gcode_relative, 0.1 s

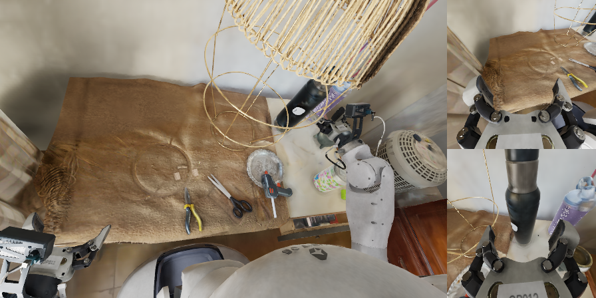R 530 -366 213, 98 14 -14, 14 -99 0, 114. L 256 335 166, 93 -28 -23, -28 -96 2, 126. Camera 149 197 701, 41 -32 -85, -14 -95 29

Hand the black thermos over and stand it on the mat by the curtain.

T1 G91 G1 X6.4 Y1.6 Z-3.8 A0.0 B0.0 C0.0 S112.6
